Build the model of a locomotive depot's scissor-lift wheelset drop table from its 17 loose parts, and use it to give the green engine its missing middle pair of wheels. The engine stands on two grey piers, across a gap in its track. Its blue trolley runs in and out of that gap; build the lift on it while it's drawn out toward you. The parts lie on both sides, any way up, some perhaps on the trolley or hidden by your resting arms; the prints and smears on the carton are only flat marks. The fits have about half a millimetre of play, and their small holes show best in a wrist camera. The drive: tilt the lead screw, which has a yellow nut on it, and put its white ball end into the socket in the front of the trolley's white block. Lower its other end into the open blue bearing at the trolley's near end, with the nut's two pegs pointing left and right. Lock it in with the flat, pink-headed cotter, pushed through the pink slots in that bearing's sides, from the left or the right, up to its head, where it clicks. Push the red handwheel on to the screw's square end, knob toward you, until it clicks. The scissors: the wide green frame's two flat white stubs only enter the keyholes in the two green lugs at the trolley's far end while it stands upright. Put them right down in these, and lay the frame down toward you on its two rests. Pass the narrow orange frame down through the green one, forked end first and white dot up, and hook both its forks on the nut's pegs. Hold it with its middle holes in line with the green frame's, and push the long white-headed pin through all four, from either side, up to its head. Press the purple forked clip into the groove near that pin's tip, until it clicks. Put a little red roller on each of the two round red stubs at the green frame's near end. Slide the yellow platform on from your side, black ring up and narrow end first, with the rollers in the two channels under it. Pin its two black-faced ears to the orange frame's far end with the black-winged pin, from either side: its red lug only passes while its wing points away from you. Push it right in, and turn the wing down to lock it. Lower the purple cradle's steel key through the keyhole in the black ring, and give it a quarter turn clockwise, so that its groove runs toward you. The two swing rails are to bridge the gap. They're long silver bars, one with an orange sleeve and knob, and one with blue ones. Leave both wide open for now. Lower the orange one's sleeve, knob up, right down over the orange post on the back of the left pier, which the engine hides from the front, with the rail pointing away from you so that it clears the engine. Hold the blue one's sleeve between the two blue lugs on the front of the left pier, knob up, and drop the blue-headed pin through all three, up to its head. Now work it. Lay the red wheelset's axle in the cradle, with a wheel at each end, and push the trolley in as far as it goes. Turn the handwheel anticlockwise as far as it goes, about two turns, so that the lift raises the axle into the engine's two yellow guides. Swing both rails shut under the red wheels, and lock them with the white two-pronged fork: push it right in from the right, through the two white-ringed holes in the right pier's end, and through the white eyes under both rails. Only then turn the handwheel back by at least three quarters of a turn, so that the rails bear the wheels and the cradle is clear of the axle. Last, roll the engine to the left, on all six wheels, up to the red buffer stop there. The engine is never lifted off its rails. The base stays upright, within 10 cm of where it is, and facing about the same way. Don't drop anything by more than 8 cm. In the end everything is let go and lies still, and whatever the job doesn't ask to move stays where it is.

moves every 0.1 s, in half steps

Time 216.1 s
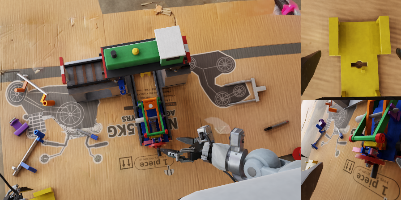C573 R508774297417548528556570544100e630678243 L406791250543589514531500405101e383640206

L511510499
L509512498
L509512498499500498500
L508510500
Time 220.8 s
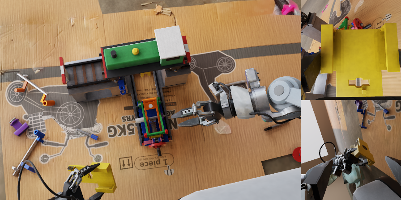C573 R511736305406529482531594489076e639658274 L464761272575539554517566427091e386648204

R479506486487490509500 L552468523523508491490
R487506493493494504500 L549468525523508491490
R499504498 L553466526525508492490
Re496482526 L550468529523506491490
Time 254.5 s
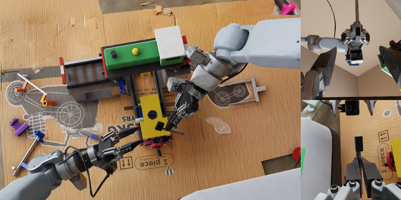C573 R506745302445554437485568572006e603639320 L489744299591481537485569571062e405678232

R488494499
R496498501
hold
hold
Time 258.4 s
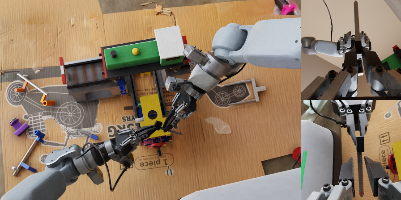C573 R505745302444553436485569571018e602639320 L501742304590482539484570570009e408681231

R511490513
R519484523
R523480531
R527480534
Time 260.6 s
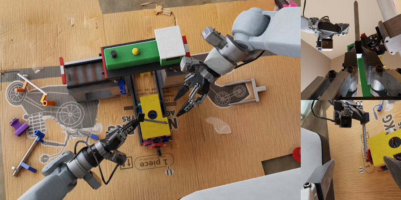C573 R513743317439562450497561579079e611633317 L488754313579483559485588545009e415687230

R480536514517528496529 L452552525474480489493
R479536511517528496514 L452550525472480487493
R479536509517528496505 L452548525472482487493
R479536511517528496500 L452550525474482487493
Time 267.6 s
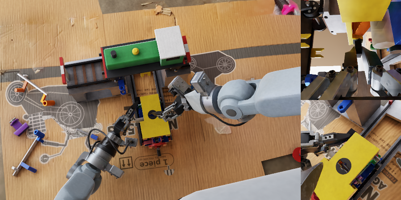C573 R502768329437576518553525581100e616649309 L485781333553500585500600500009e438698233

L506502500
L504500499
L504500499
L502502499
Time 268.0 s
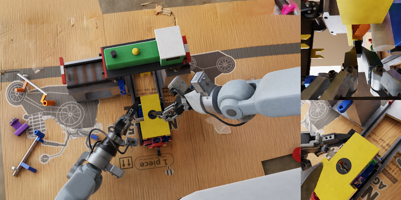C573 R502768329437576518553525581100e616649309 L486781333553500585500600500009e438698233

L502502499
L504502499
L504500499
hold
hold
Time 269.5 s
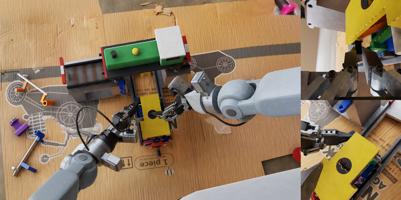C573 R502768329437576518553525581100e616649309 L486782333554534577509589455009e416688222

L503498497465502493493
L503496495465500493493e464474512
L503498497465500493493e469474517
L505498495464502495493
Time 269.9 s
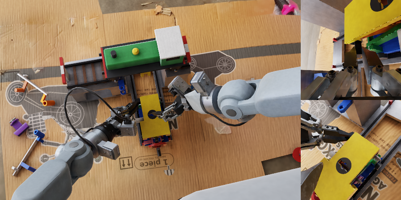C573 R502768329437576518553525581100e616649309 L486782333555551566513573433009e410683224

L505498497465502493493
L503498497465502493493
L503498497465502493493
L503498497467502494493
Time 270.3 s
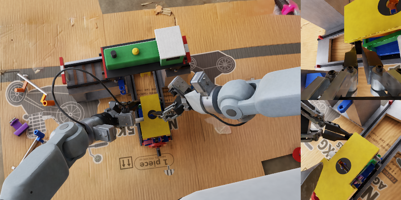C573 R502768329437576518553525581100e616649309 L486782332558563551516552416009e408681229

L502498499467502494493
L502500499464500495493
L502502499464500495493
L502500499465502493493
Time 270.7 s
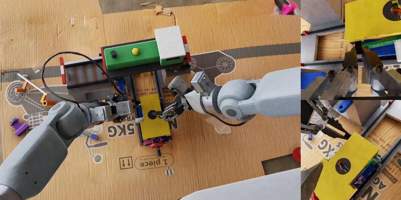C573 R502768329437576518553525581100e616649309 L486781332561572533518528406009e408680235

L500500498479502495493
hold
hold
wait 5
L502502499500500500514
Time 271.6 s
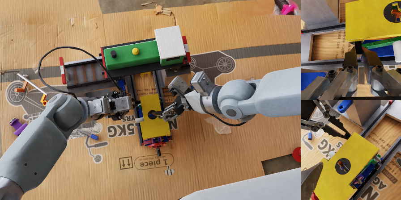C573 R502768329437576518553525581100e616649309 L486781332563573529518522404009e409680239

L502502499500500500510
L500502498500500500508
L495500503
L495500503
L497500503
hold
L488490499
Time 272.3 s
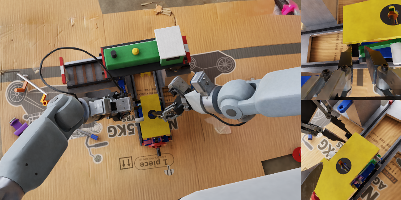C573 R502768329437576518553525581100e616649309 L486781331563572528517522404018e409680238

L481480495
L470464488
L467454483
L480468491
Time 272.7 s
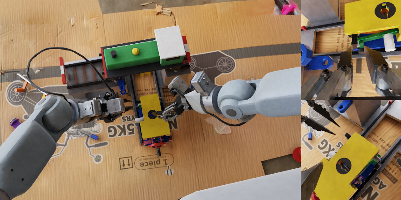C573 R502768329437576518553525581100e616649309 L480775329562573529518522404018e404676235

L497488497
L507496498
L504500499
L504498501
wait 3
L487488495501502504500
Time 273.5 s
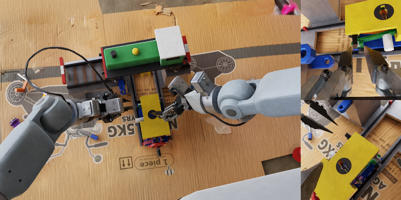C573 R502768329437576518553525581100e616649308 L480774328562573528517522404018e402675234

L472476489502504509500
R516500494492500508500 L448480485503508519500
R532498489483502516500 L436490484505512528500
R535504501489504510500 L459492490504510517500
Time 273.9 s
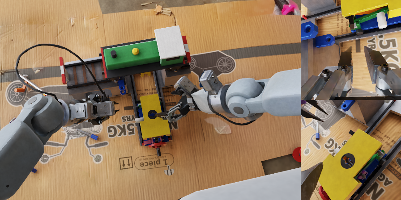C573 R505768327432572513552534579100e619649306 L469772326553580527509526404018e397669232

R535502499489504512500 L460498488503512519540
R536496488481502520500 L440506483503514528540
R537506499487502511500 L457502489503508519540
R536506503489504510500 L459502490503510519529
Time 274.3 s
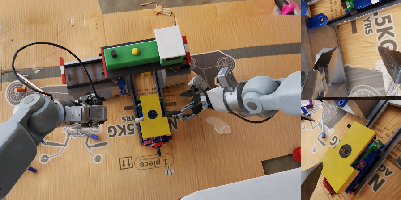C573 R511767325425565507548547574100e624648303 L460772323542587525497529404063e394665231

R533496492483502520500 L444508484503514528517
R535506499487504511500 L455504491503508519508
R539508501487504509500 L459502490504510517500e485476502
R535496490483502518500 L442506483503514528500e483470504
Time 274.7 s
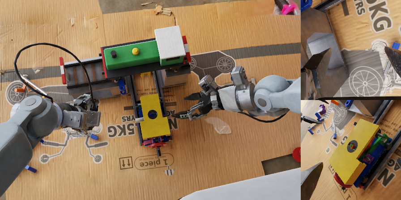C573 R516765323417556501542561567100e626649300 L450774320529592524485530406076e392661231

R537506499489502510500 L455504489503508519500
R535510501490502508500 L464502489504510517500
R529498493486502515500 L442506483503514528500
R525508498490502508500 L458504487501508519500
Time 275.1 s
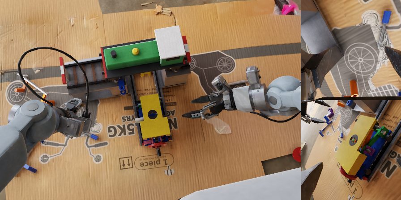C573 R523765322413549497537570561100e627651298 L439775318516596525473528408076e389658231

R512508503 L462504488503510519500
L440506485505514528500
L458504485502508517500
L460504486501508519500
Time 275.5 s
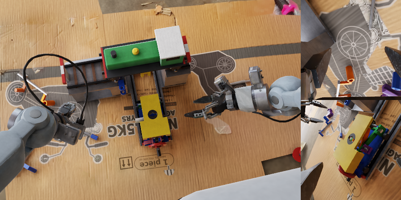C573 R524766322413548497537571560100e627651298 L430776316503596527463526411076e388655230

L442504485503514528500
L460504486501510519500
L458506485501508519500
L441506487505514528500
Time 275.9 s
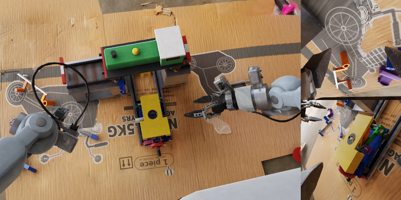C573 R523766322413548497537571560100e627651298 L420777314489595530451521415076e387654229

L458506485501508519500
L459506482502508517500
L442506485504514526500
L457508481501508519500
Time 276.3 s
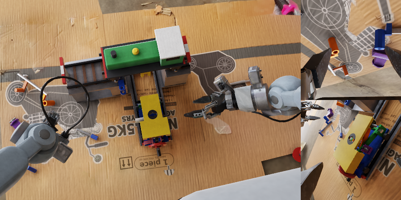C573 R523766322413548497537571560100e627651298 L410778311477591533443515419076e387653228

L458508479501508519500
L444506484504512526500
L458510479499508518500e497494505
L466510481498506516500e499494506
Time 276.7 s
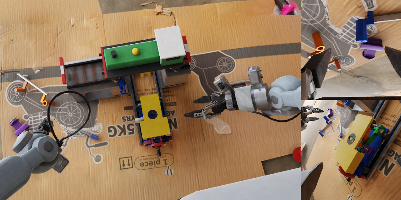C573 R523766322412548497537571560100e627651298 L401779308466587536436507423076e386652228

L461502492502508517500
L465504491502508515500
L472504489501506513500
L478504488500504510500
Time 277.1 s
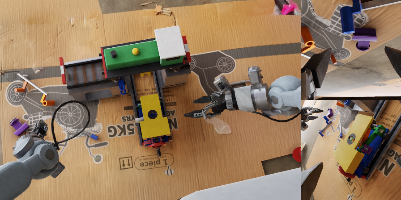C573 R523766322412548497537571560100e627651298 L395779307460582540432502427076e386652228

L482504491500502508500
L483504494500502506500
L485504492500504506500
L484504492500504506500
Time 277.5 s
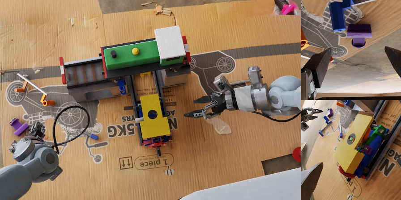C573 R523766322412548497537571560100e627651298 L392779307457580541430499428076e386652228

L484504492500502506500
L485504494
L493502494
L499502496
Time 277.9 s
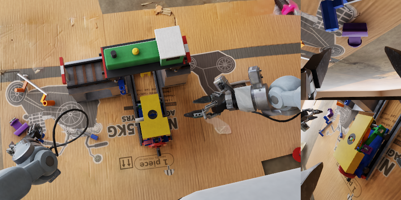C573 R523766322412548497537571560100e627651298 L390780306455579542430498429076e387653228

hold
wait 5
L486518513493500496473
L473534526485500492473
L458534543487498493480
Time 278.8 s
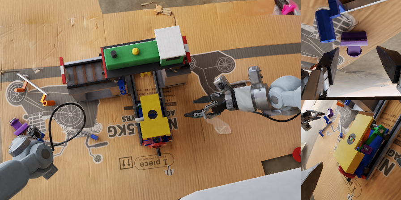C573 R523766322412548497537571560100e627651298 L388785307459584536429495429052e387654230

L458528543489496495494
L470518528493496496500
L478516523497498497500
L481518520497498497500
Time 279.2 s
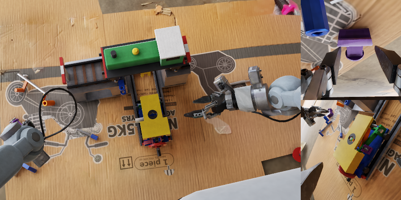C573 R523766322412548497537571560100e627651298 L384790312461587530430494429049e389656234

L483516518496498499500
L486510513
L490510508
L492512508
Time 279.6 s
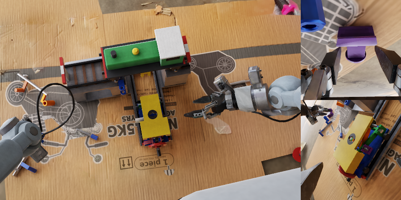C573 R523766322412548497537571560100e627651298 L381793314461587529431493428049e391658237

L492512508499500498500
L495508505
L492508506
L496510509
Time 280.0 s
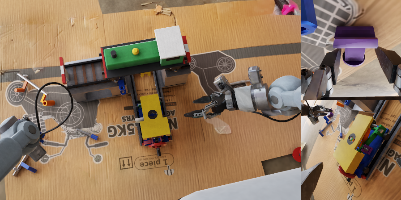C573 R523766322412548497537571560100e627651298 L380795315462588528430493429049e392659238

L496506507500498500460
L495500503500498500460
L499498504500500500463
L499498504500500500475
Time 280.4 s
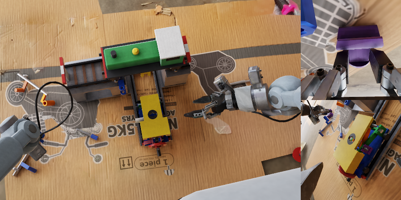C573 R523766322412548497537571560100e627651298 L380796315462588528431493428026e392660238

L500498502500500500475
L500498502500500500475
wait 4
R494492490515492500460 L506480500
R490484481527484499460 L513460497
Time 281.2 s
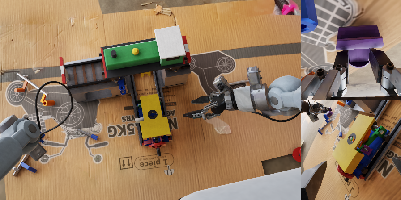C573 R523765322413549497535566566081e627651298 L380793314461588527431492428026e391658238

R489480479527484501469 L530446497498502493490
R492482482523486500488 L546442497496504491490
R494486484521488499500 L545444501496504491490
R492484483520488501500 L554448499496504491490
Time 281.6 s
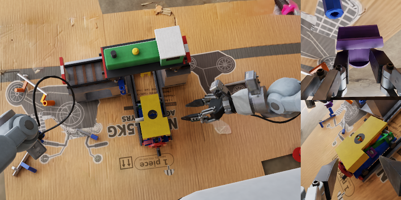C573 R521762318413550497528553580060e629648298 L387783313466591525429493430026e387652234

R492484482520486501500 L554446497494504490490
R494484482521486499500 L559446496494504490490
R493484486521488499500 L556446498494504490490
R492484483520488501500 L559450496493504488490
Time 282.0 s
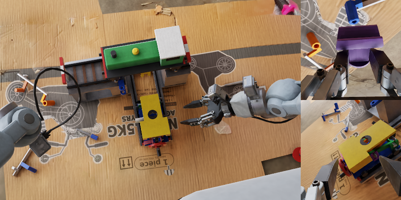C573 R519760316414551496520540590060e630646298 L398773311473594520427494432026e385647233

R492484482520488501500 L558450498495504488490
R494484482521488499500 L558450498494504490490
R494484484521486499500 L560452492492504490490
R492484483520486501500 L561454497495504488490
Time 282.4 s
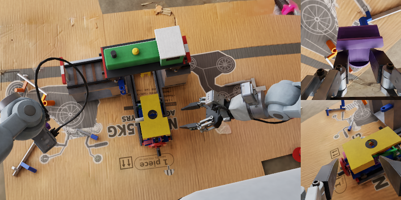C573 R518757313415552496511525596060e631644298 L410763309481597515426496433026e384644232

R491484485520488501500 L561456497495504488490
R492484482521488499500 L564458493493506488490
R492482482521488499500 L564458493493506488490
R492482482520488501500 L563460495493504488490
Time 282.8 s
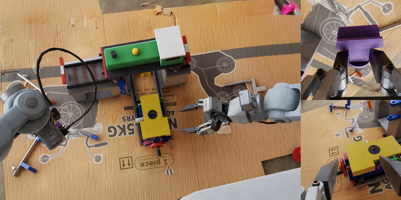C573 R516755310416553497502510600060e632642298 L422755307489599510423498436026e383642233

R492484483520486501500 L565464494491504487490
R492484483520486501500 L567466494493506488490
R492484483520488501500 L569470495493506488490
R494484482521488499500 L572474493491506487490e504494532
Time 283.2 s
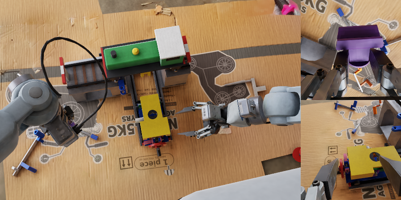C573 R515752307416554497492494600060e633640297 L436749305499600503421501438026e384643237

R494484482521488499500 L571476495491504487490e505494536
R492484483520488501500 L566482490490504489490
R492486482520488501500 L569486486491506487490
R494486482519488499500 L571488487491506487490
